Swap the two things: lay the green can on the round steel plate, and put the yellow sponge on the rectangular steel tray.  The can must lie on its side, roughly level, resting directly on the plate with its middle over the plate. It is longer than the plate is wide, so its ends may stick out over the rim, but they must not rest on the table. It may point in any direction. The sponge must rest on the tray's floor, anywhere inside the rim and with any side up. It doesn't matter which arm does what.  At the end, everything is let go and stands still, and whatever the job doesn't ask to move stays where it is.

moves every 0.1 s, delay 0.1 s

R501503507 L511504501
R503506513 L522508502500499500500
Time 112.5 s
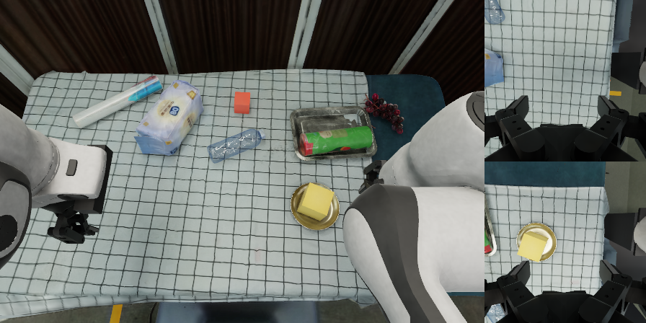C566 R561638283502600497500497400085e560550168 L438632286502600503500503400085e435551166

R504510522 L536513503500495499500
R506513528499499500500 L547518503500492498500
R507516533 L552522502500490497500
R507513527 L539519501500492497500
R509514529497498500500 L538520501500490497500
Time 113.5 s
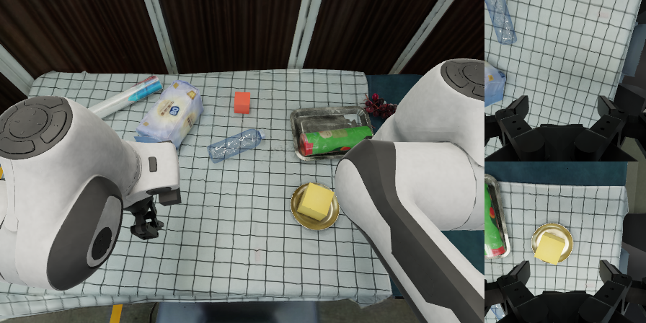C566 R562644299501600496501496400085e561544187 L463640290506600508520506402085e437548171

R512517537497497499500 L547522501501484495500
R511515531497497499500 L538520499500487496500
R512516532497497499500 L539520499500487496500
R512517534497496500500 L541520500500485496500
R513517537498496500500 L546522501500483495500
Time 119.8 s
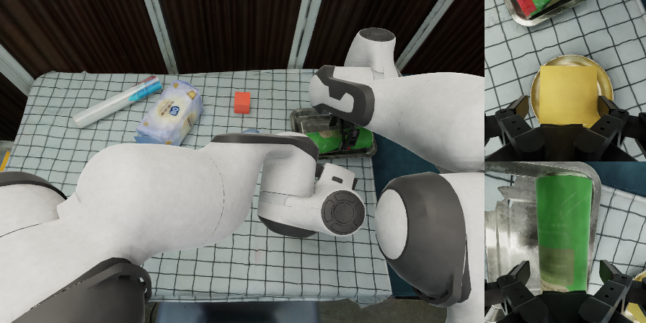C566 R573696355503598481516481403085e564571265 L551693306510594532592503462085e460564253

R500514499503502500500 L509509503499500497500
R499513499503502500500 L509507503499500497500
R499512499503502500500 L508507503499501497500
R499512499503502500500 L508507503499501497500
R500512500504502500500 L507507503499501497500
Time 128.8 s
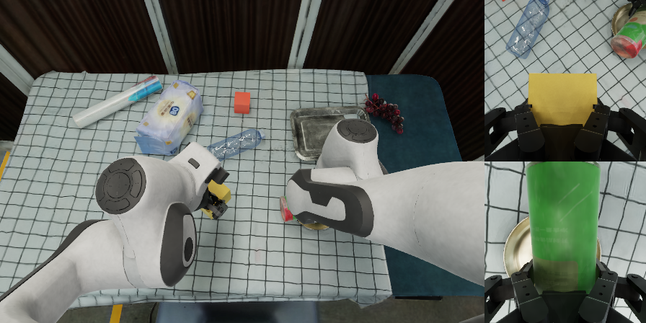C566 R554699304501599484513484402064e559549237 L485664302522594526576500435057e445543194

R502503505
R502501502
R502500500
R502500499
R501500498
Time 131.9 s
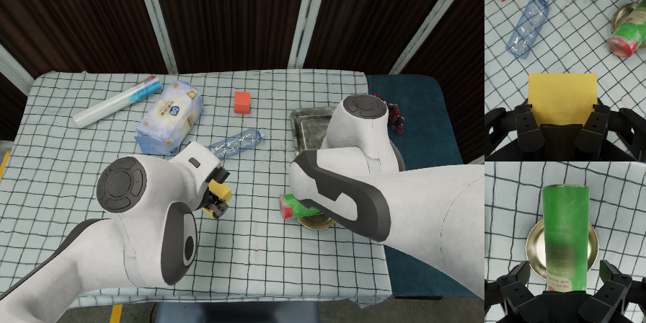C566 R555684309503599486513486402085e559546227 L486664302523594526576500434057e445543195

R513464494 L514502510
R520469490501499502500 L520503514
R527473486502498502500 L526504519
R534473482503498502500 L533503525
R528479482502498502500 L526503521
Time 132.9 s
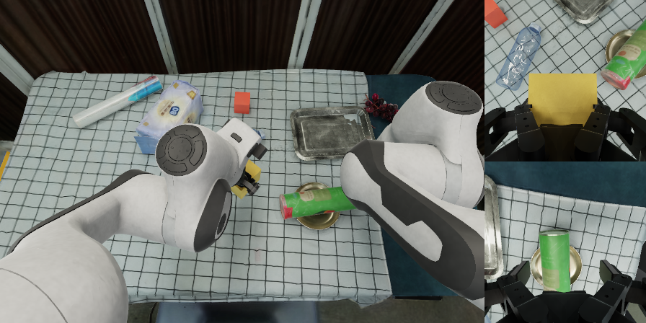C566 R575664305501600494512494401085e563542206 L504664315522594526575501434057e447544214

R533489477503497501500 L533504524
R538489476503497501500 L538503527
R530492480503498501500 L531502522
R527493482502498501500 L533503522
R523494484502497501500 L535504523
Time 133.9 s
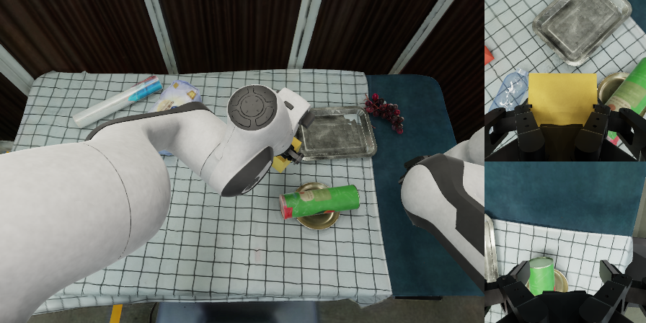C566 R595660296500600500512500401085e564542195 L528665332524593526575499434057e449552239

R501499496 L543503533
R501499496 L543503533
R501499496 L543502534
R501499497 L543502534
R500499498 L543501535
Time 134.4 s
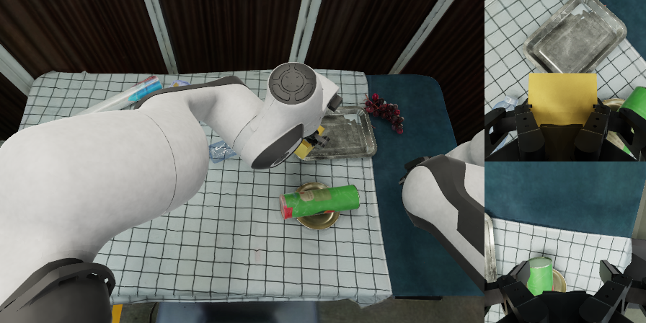C566 R595660295500600500514500401085e564542194 L543666343524594525575498434057e455561251

L543502536
R498500500 L544504536
R498500500 L544505537
L543509537501498502490
L542512537502498502490
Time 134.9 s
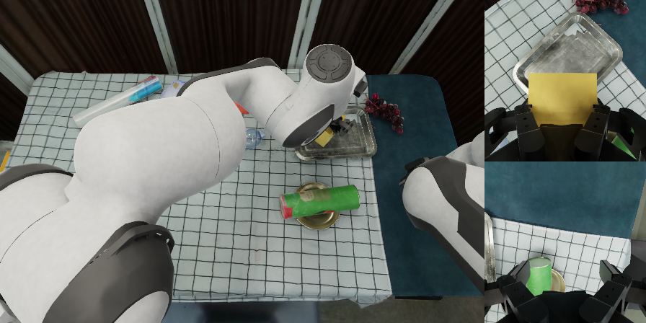C566 R595659295500600500515500401085e564542194 L558669352524594524575498433057e464573260

L541514537502498502490
L537522535502498502490
L532528532502498501490
L528531530502498501490
L519535525502498501490
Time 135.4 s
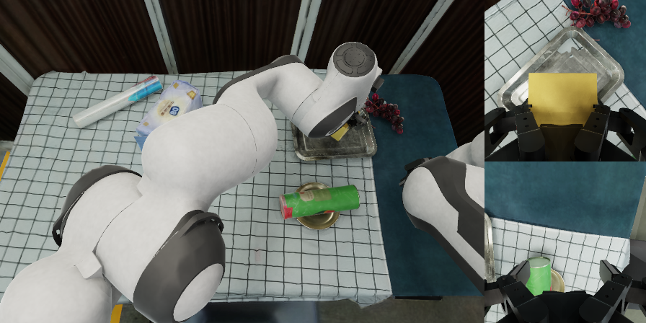C566 R595659295500600500515500401085e564542194 L571678361524594523575498434057e474589266

L512533521503498501490
L506528517503499502490
L503517515503499501490
L503510515504499501490
L503505514504500500490
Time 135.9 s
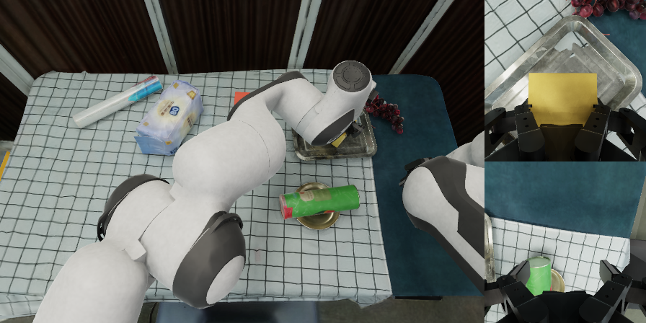C566 R595659295500600500515500401085e564542194 L574694363522595522576497435057e479603269

L503503513504500500490
L503502512504500500490
L503501512504500500490
L503500512505500500490
L503500511505500500490
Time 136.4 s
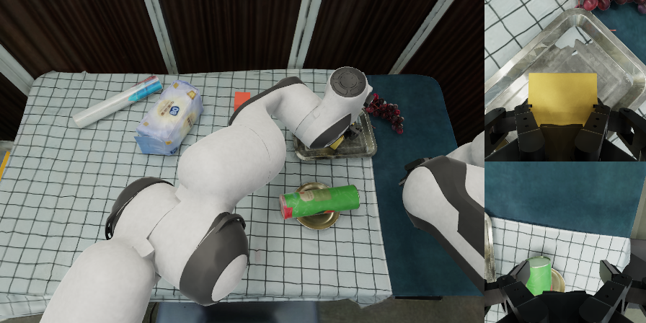C566 R595659295499600500514500401085e564542194 L574699364522595522576497435057e480607269

L503500511504500500490
L502499511504500500490
L502497510504500500490
L502497510504500500490
L501497509503500501490
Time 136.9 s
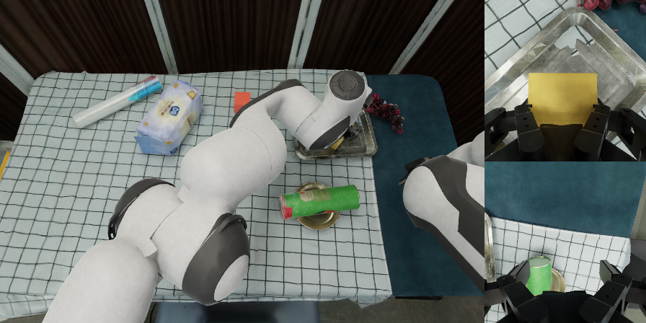C566 R595659295499600500514500401085e564542194 L574700364523595523576498435057e480608269

L501497509503500501490
L501497509503500501490
L500497508
L500497506
L499498504
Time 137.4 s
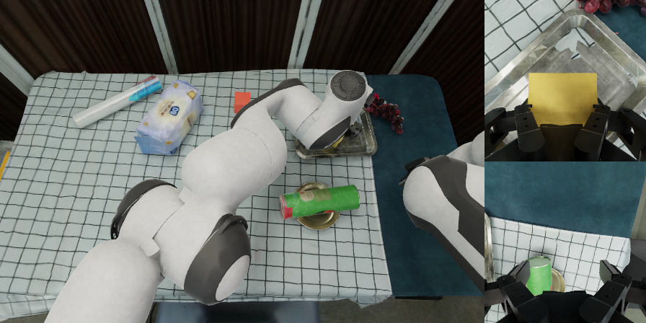C566 R595659295499600500514500401085e564542194 L575700366523594525575500434057e481610269

L499498502
hold
L499499499
L499499498
L500499498
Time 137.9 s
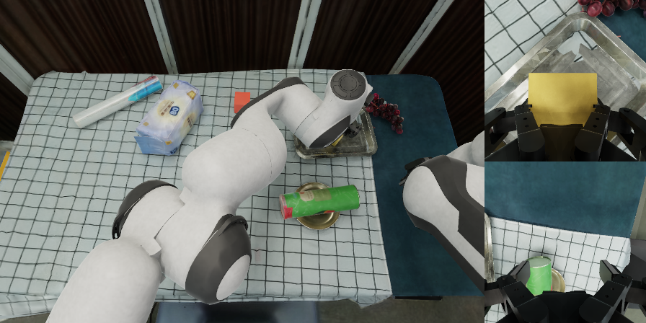C566 R595659295499600500514500401085e564542194 L575699367522594526576500434057e481610269

L500499498
L500499498
hold
hold
hold
L499499499500500500528
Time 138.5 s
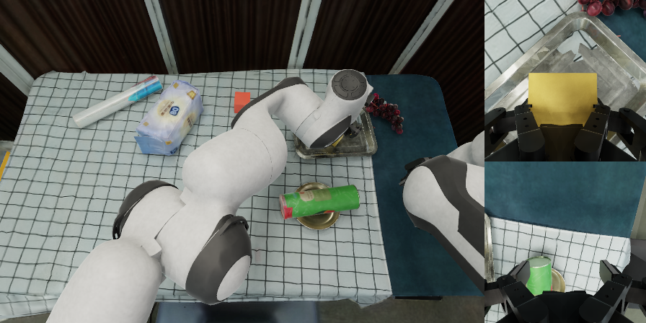C566 R595659295499600500514500401085e564542194 L575699367522594526576500435057e481610269

L499499499500500500528
L499499499500500500528
L499499499500500500522
L499498499500500500513
hold
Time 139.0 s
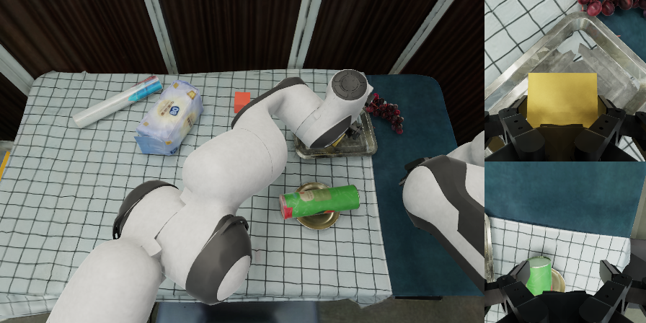C566 R595659295499600500514500401085e564542194 L575699367522594526576500435083e481610269

L497490497
L495482495
L491468491
L487456487
L482447483
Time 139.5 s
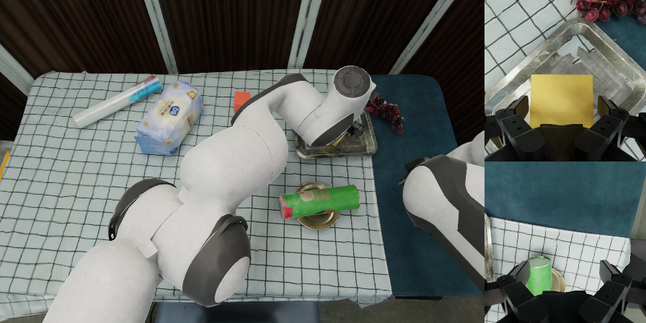C566 R595659295499600500514500401085e564542194 L575694367522594527576501435085e480606269

L479443480
L478449478
L480457477497501500500
L485476478496501500500
L490490481496501499500
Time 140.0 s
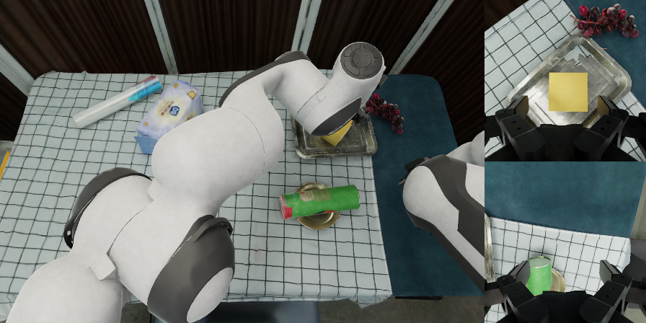C566 R595659295499600500514500401085e564542194 L570674364521593529576503435085e476589265

L494500485496501499500
L497505488496500498500
L499504490496500498500
L500502492496500497500
L501499494498501497500
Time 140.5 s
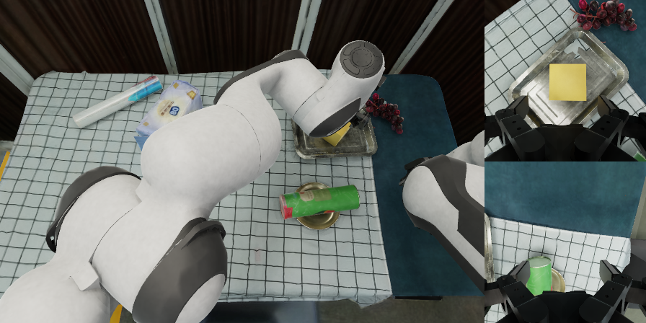C566 R595659295499600500514500401085e564542194 L568673361520594527576503435085e474585264

L501498497
L501498499
hold
hold
hold
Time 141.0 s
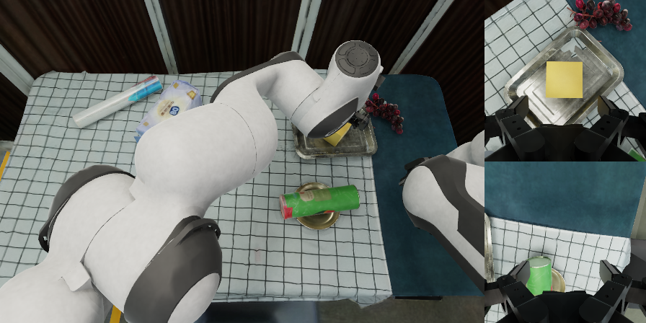C566 R595659295499600500514500401085e564542194 L568673359522594526576500435085e473584264

hold
hold
hold
hold
hold
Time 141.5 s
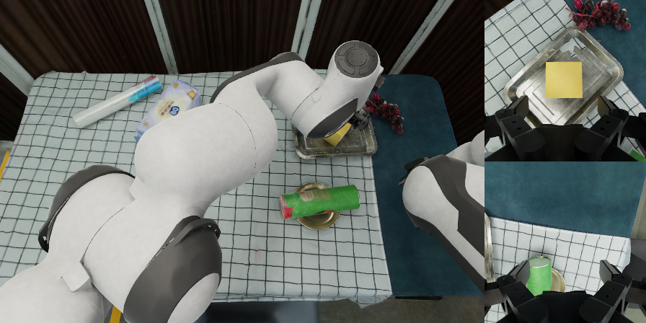C566 R595659295499600500514500401085e564542194 L568673359522594526576500435085e473584264

hold
hold
hold
hold
hold
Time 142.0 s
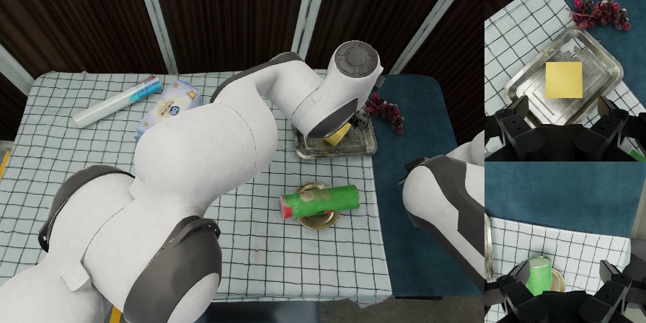C566 R595659295499600500514500401085e564542194 L568673359522594526576500435085e473584264

hold
hold
hold
hold
hold
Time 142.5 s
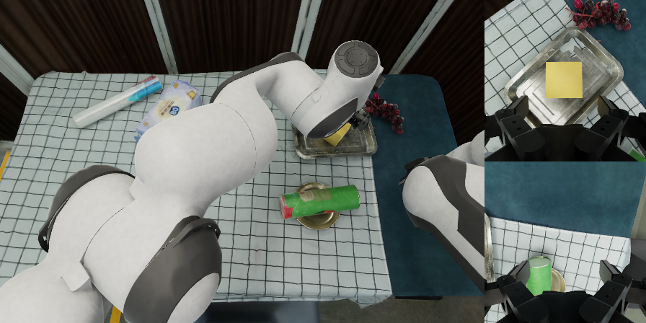C566 R595659295499600500514500401085e564542194 L568673359522594526576500435085e473584264

done
